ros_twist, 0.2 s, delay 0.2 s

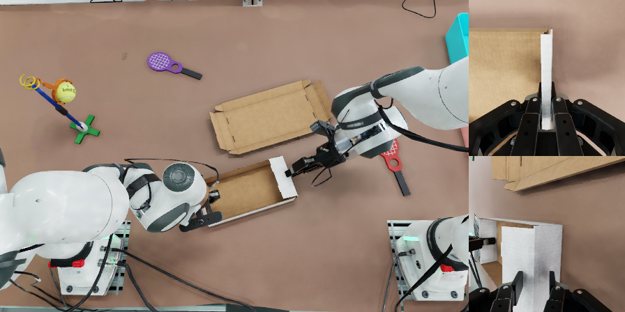R 213 -119 53, -23 75 -62, 20 -59 -78, 36. L 118 171 24, 0 -1 -100, -30 95 -1, 10. Camera -65 22 1036, 33 4 -94, 1 -100 -4

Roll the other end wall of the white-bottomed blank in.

right_twist: {linear: {x: -0.009, y: 0.025, z: -0.008}, angular: {x: -0.02, y: 0.00, z: 0.00}}
right_gripper: {position: 0.036}
left_twist: {linear: {x: 0.001, y: 0.000, z: 0.002}, angular: {x: 0.00, y: 0.00, z: 0.00}}
left_gripper: {position: 0.000}
